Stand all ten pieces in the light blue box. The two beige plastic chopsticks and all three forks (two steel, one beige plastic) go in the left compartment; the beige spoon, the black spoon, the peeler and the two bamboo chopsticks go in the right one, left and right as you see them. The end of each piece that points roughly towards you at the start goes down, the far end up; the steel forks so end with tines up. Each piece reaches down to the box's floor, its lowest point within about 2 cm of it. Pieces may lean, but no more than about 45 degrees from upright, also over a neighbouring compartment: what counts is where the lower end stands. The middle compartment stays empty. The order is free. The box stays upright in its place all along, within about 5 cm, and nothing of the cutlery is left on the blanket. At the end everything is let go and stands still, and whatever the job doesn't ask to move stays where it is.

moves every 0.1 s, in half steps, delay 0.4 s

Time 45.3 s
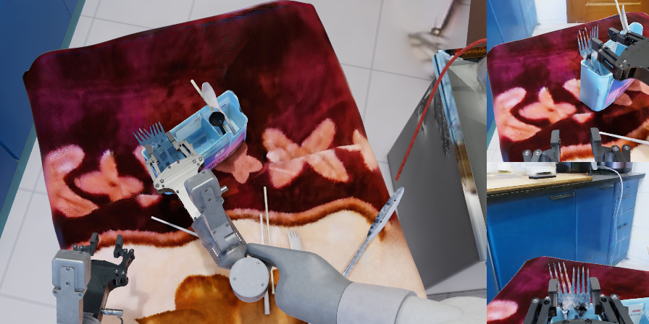C569 R464732347445498584584498555033e563692265 L446733307508543590600500492031e402664191

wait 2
R517496478496502500500 L507510505488500503500
R532492453494504499500 L515520510473500503500
R560500432478512499500 L526516519464500502500
R579508423464518502500 L529518524455500503500
R590514436457522503487 L533514530453498503486
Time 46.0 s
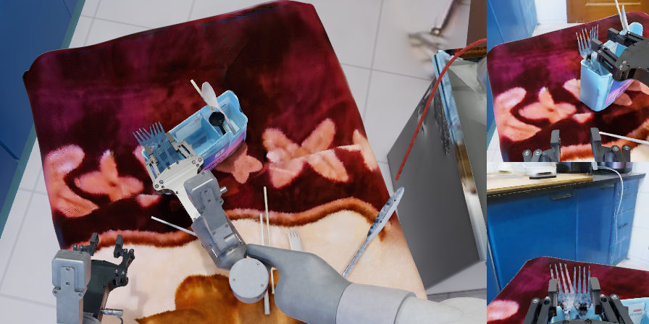C569 R464732346446498584584498554033e565692264 L446734307507545589600500492031e403665192

R592522454453526503487 L533516532451494502486
R588524470453526503491e557512462 L534518534454488501490
R585524478453526503500e547512461 L536520536456482501500
R587528482453528503500 L538524535462470498500e585564600
R580526483453528503500 L540526535468460496500
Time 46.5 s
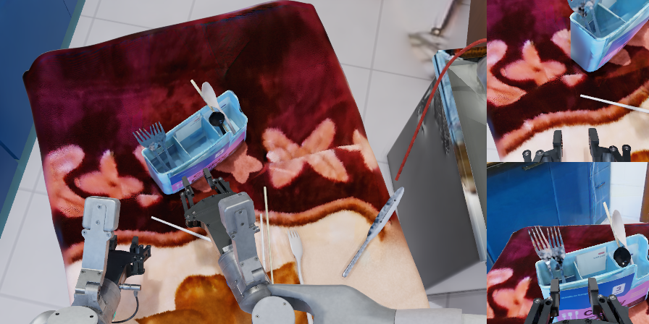C569 R482734332459522589591511540026e584695261 L451742309504577563600500494023e407673203

R577524483454528501500 L537528526479452493500
R576522485456526501500e513510471 L533524526487448494500
R576522487455526503500e510512469 L528526517491446495500e490438587
R580526483453528503500 L508518521496448504500
R580522485456528501500 L506520519498448504500
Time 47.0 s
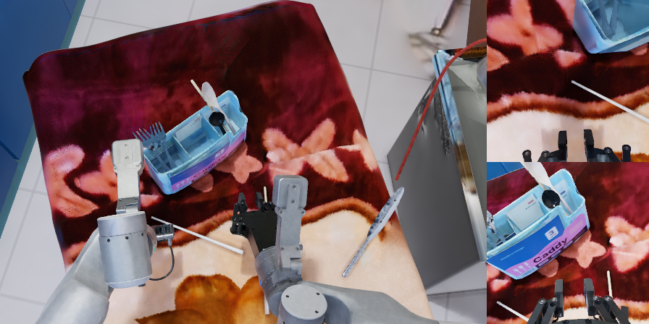C569 R503742326479558579597523508021e594696254 L459750315493595531598501520017e424687227

R580522487456528501500 L516520516498448502500
R584524488456528501500 L516522514500448502500
R610518505457528493500e569388599 L515522514500450502500
R612520503460528495500 L515524510500456500500
R604528492460526497500 L511520509500460502500
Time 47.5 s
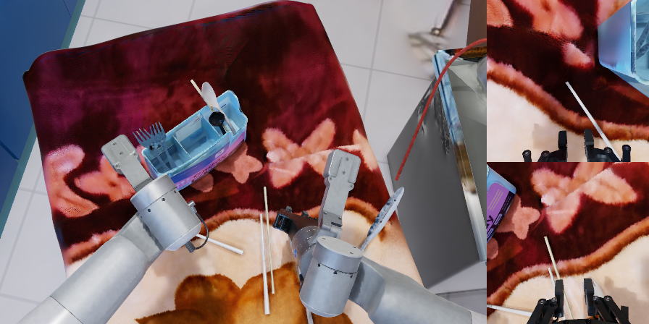C569 R521749319493586550594522475021e598696252 L465757319485597518575500566017e428680244

R594538487464522498500 L510524503498472500500
R585538494472518499500 L507522507500484500500
R557540493484510500500 L504514502500492500500
R537540496494506499500 L506506499
R515524496 L504502498
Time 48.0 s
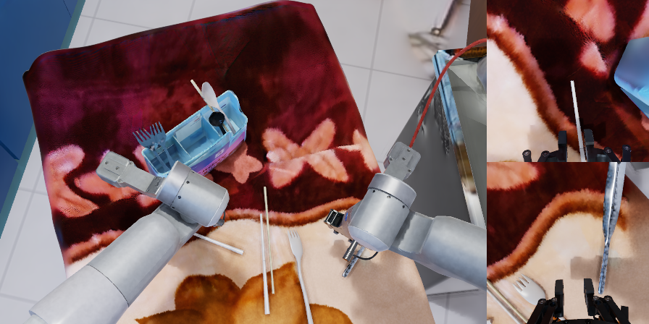C569 R544757315500599512585506448021e612679266 L468763321478597510543500590017e437677253

R508510497 L504500498e505510495
R502502498
L508502497
hold
hold
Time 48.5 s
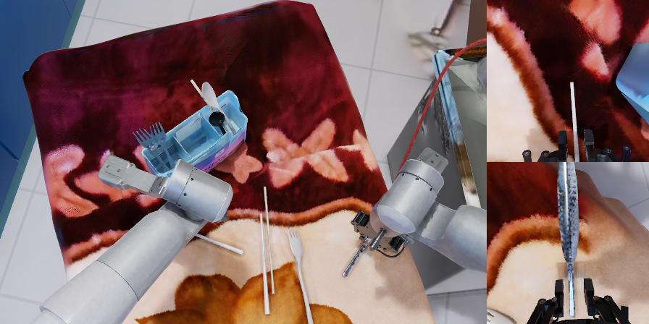C569 R554764314501600502581501441021e615678265 L468765322477597509538500593017e440678254

hold
hold
hold
hold
R498516502498502500500 L498516500
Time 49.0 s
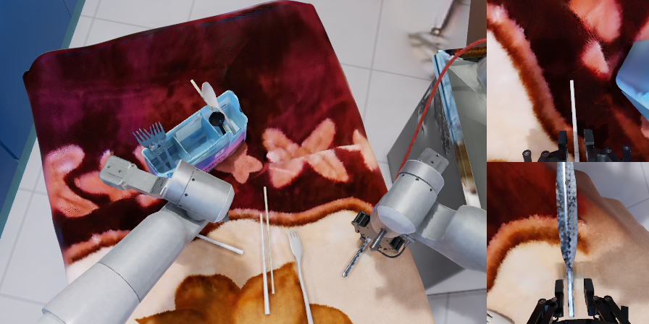C569 R554765314501600502581500442021e615678265 L469765322478597509538500593017e440679254

R494530503 L496532500500496500500
R492536501 L498536498
R496534498 L500532498
R498524498 L500522500
R498516498e491516489 L500516498
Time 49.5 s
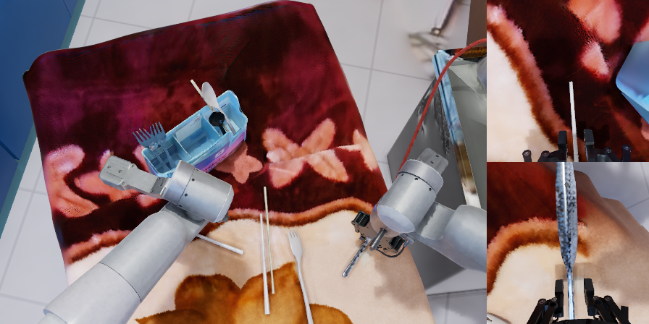C569 R554766314501600502581500441021e614678265 L469767322478597509538500593017e441680254

R496510500500502500493e491516489 L500512500500502500493
R496510498500504500493 L500510500500502500493e507512493
R498508498500502500495 L498508498500500502495e507512493
R500508496 L501508494
R502508496498500500486 L501508494500500500490
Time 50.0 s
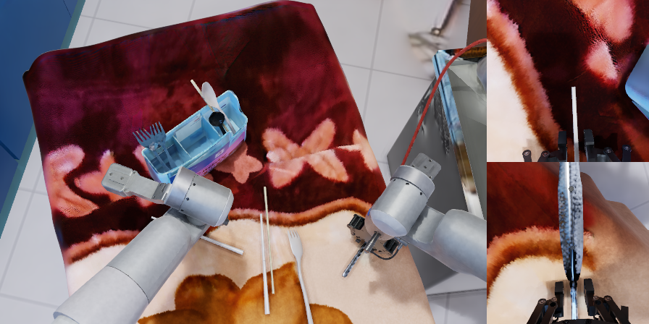C569 R554773314501600502581500441020e612681264 L468772322478597508536500593016e444682253

R502508496498500500487 L501510492498500500490
R505506495498500500491 L499506494
R505506495498502500491 L499506494
R505488495498502500491 L499488494
R505470495 L499470494
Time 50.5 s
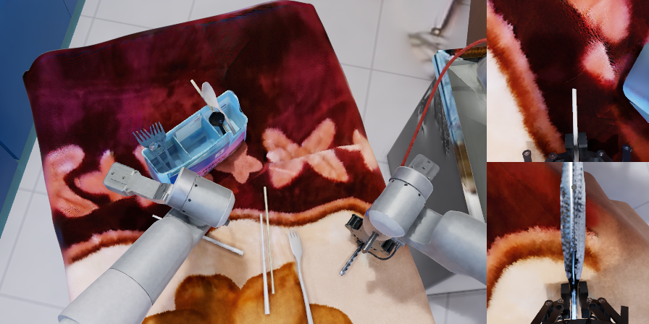C569 R553773315501600502581501441009e611682263 L469773323477597509537500593004e445683253

R500454502 L496454502
R497446506 L495448505
R497464506 L497466506
R499486506e498504496 L491484507
Re496508496 L496498502
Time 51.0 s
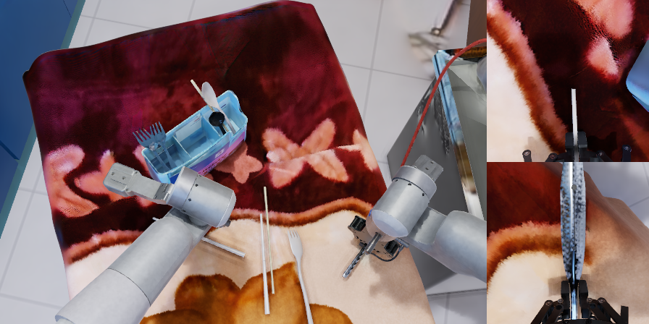C569 R554770313501600501580499440009e612681263 L469770321477597508537502593004e444682253

R496500500 L496498502
L496498502
L496498502
L496500502
hold
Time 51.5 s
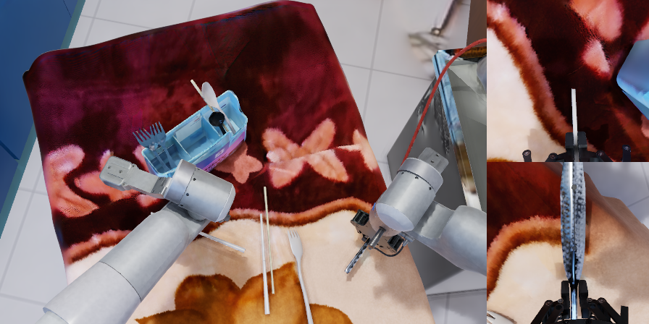C569 R554765314501600501580500440009e614681263 L469765322477597508537501593004e441679254

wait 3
R483490524508492501491 L506496515502514500497
R468480551516484502491 L515492530502530500497
R450468571528474503491 L527478541504544502497
R443464578534470504491 L537466547505552507497
R439462571536466506491 L540450551511554509497
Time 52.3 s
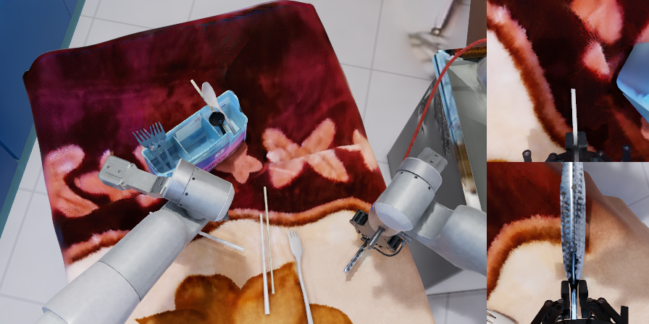C569 R553764315501600502581500441009e613681263 L469764322477597509539501592004e441678255

R442462566538464504491 L540440553515552510497
R447464558538464504491 L536432555521550512497e489476511
R448466552536466504491 L526426553526548515497
R452468547536466504491 L523426545533542514497
R453468543536466504491 L515424542539538513497
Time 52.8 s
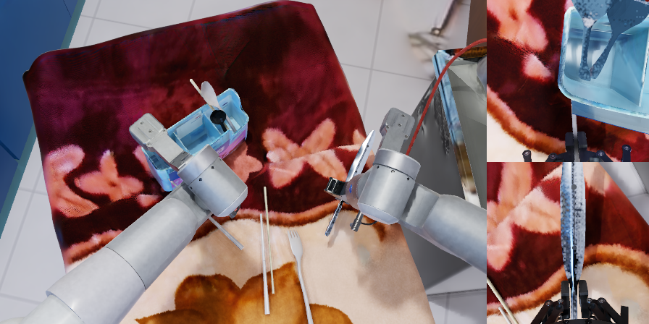C569 R541756333494596529592516465009e610679268 L476757333479595523572499569004e441674258

R457470539536466504491 L506426533543532511497
R456470535536466504491 L499424526547526511497
R458472531536466502491 L492428515549522508497
R460472534536466502491 L489432509550518506497
R460474532536466504491 L480440500550512504497
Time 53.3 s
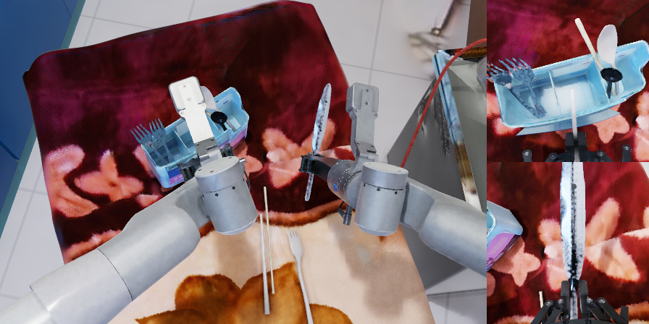C569 R527747347477580555596526502009e610677269 L481738346482580557593495536004e434668258

R462476532536466504492 L479448493550510502497
R460480530536466502491 L469458490550506502497
R458480529536468502491 L465464490550504500497
R453482527534468504491 L465480492544502499497
R452484529534468504492 L462492494540498501497e503542470
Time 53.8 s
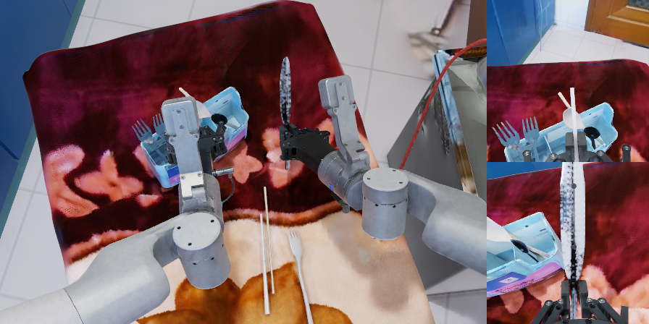C569 R515738356454557568588523541009e611675271 L478718351490543590598489516004e423666250

R453488527532470504492 L464504500534498500497e513544477
R451494524528474501492e448518512 L465514504529498497497
R451504521522478501492e438522511 L475536509518498498497
R449510520520482504492 L485558510508498499497
R464536514512490501492 L496576504
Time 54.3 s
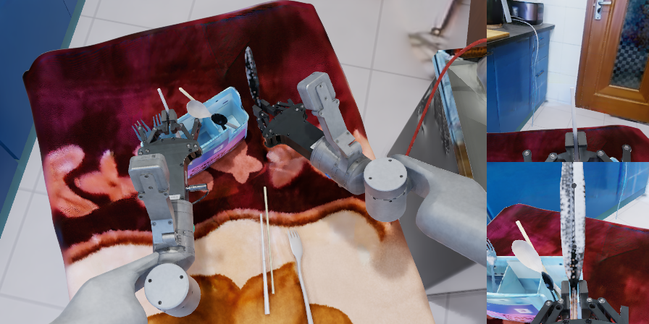C569 R504732364432533566571507570009e604676274 L469708350492500600598484508004e420672243

R477556507 L504586496
R494570497 L509590493e552558482
R501574490 L509588491e557558476
R505562491 L501572492
R503546492 L505554495
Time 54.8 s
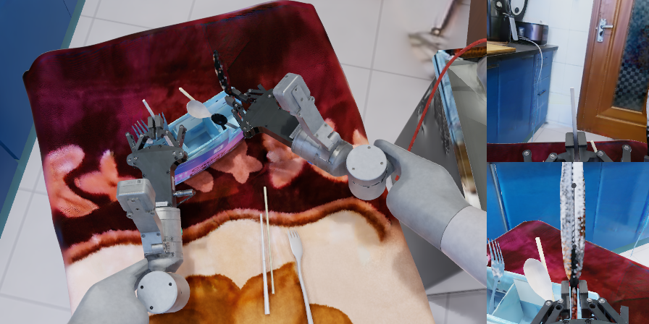C569 R493735369422520559560496580009e588680276 L464720352491488599598482507004e427681242

R502522496500500500514 L504526496500500500515
R500510496500500500512 L502510496498500500515
R500502498500498500510 L502502498500500500512
R498502496 Le503506492
hold
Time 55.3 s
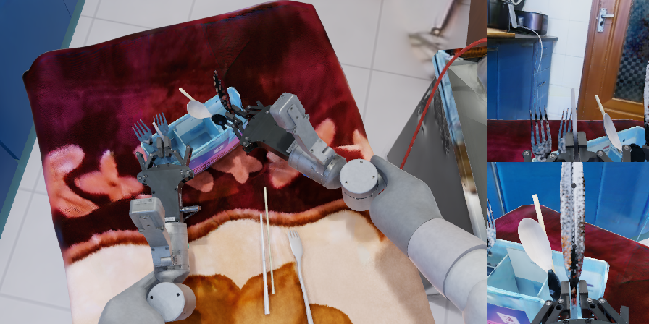C569 R493749368422521559559495580010e575685274 L465736351491488599598483507005e438691240

L504504498
hold
hold
hold
hold
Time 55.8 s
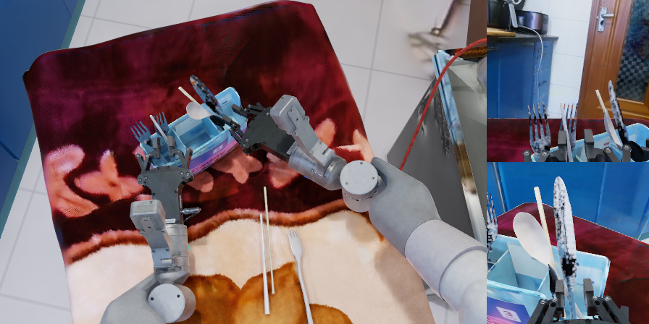C569 R493749368422521558559495581020e574685274 L465737351491488599598483507018e439692239

hold
R522494484496504498500 L501496472496500500500
R542488469490506497500 L505492442492502501500
R554492454475514487500 L505490418473510507500
R548494451462524481500 L510488411458516513500e381442434
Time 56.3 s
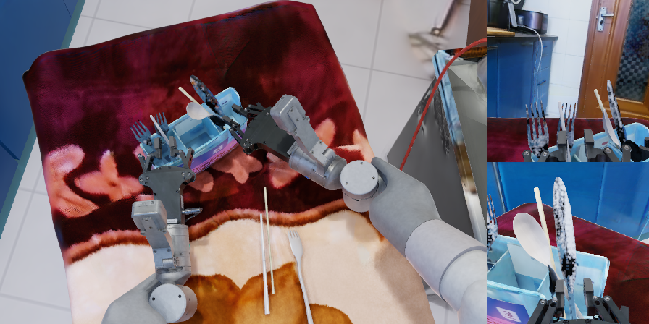C569 R493749368422521558559495581020e577685274 L465737351491489599598483507018e438691238

R532492447458526481500 L510470417456518515500e391428437
R524496450458526479500 L509466423454518513500
R513500453458526479500 L512462433460516512500
R511502457460528479500e492508497 L515462439467514510500
R505508458460528479500e472518499 L511488455477510507500
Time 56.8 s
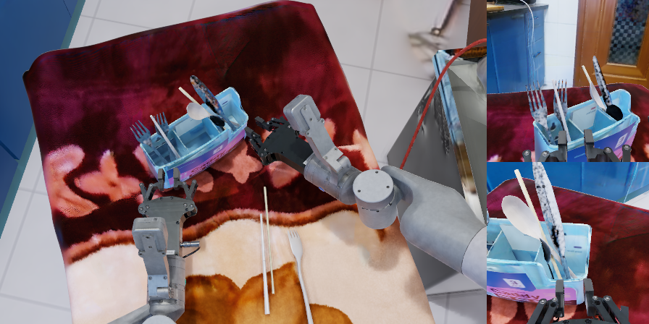C569 R504748360435542563571505571020e599681272 L468736334499511599600491502018e421683229

R497514455458528481500 L505510472487506505500
R495516457458528481500 L502516484494502503500
R495516459458528479500 L501506494
R495520459458528479500
R493522459458528481500
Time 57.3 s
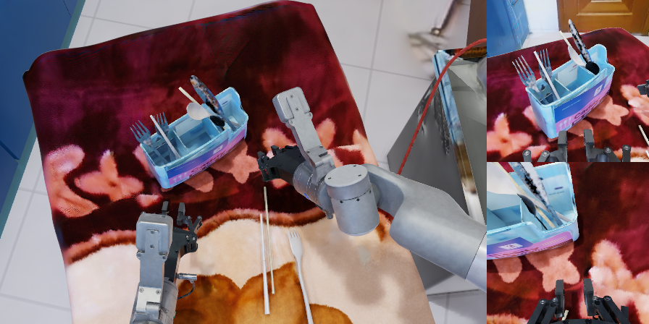C569 R509752348463576553588511545020e600680272 L471731319507541591600499492018e407669221

R496528463462526481500
R496530467468522484500
R497534475477516487500
R498534486487510492500
R499520494494504497500
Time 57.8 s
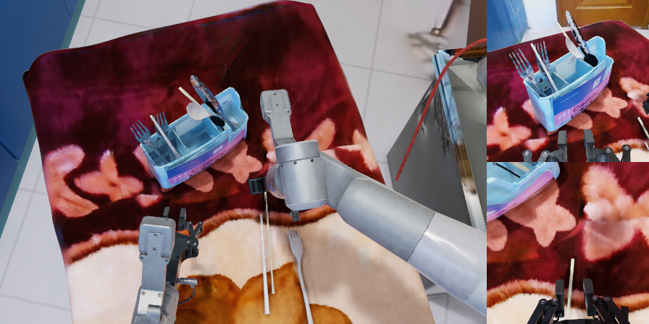C569 R510759335492597522599505514020e581683275 L472732318508542590600500492018e406669221

R498506498e497492508
Re501492508
R504498502
hold
hold
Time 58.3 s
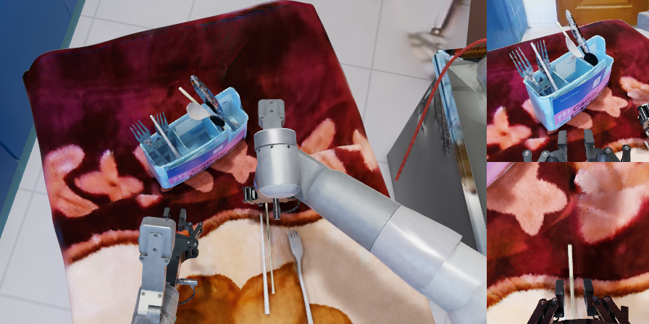C569 R509765332499599511600501506020e571683276 L472733318508543590600500492018e406669221

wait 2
R502518498
R500534496
R499538492
R497532494
R498524498e489492507
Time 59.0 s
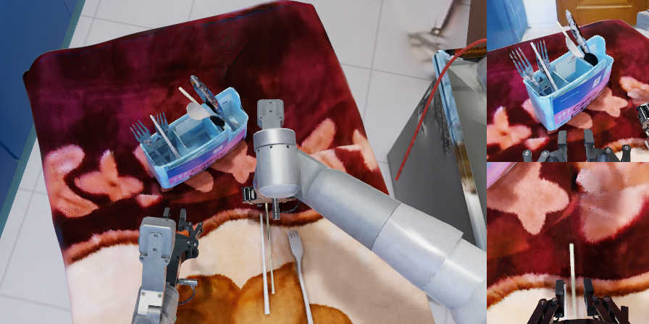C569 R509765332499599511600500506020e571682276 L472733318508543590600500492018e406669221

R498518498e493488509
R500508502500500498491
R502508502500502498491
R502508500500500500493
R504508498
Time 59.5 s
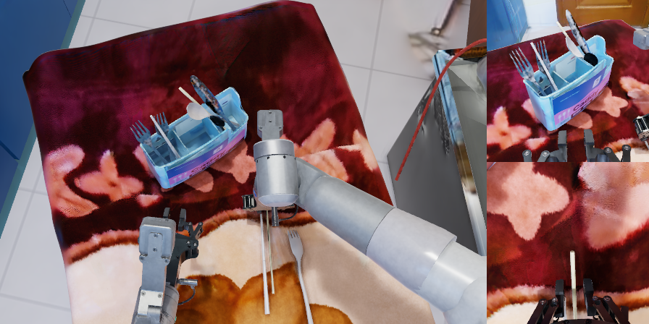C569 R509772331499599510600501506020e570682276 L472733318508543590600500492018e406669221

R506508499500500498489
R506508499500500498490
R504506498
R502506498e499492506
R502488498e509490509
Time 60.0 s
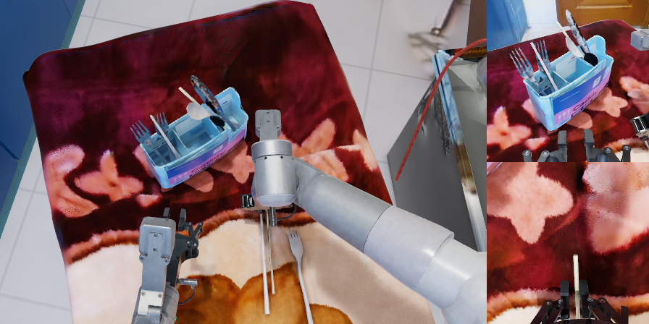C569 R508773331499599511600501506007e569681277 L472733318508543590600500492018e406669221

R502470498
R500452502
R496446504
R498466504
R496488504e503490508
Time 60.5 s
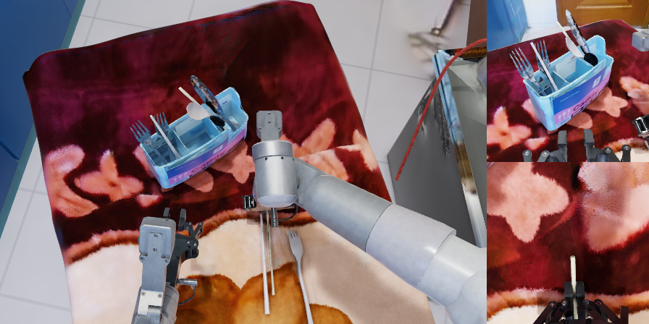C569 R510771331500599511600499506003e570680278 L472733318508543590600500492018e406669221

Re499492506
R502498504
hold
hold
hold
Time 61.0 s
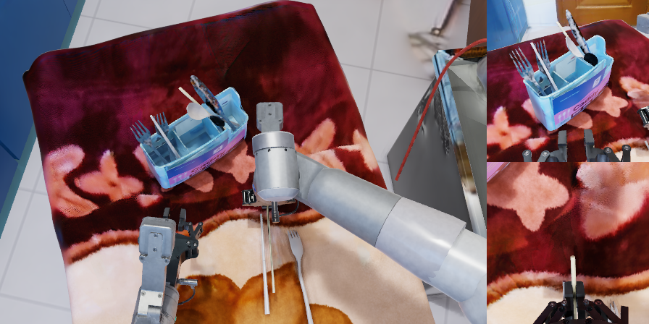C569 R509765331500599511600500506003e573679279 L472733318508543590600500492018e406669221

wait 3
R495480528508498503498
R489460557518496504498
R484430585533492508498
R481412594543488509498
R482404586549486512498
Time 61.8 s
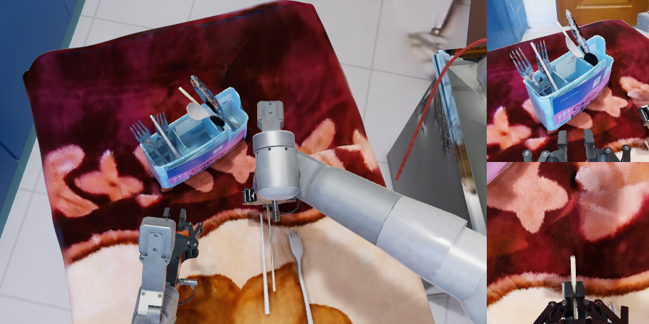C569 R509764332499599512600500506003e574678280 L472733318508543590600500492018e406669221

R481402574551486512498
R485408559551486512498
R486410549551484512498
R490418537551484512498
R492422533553486512498
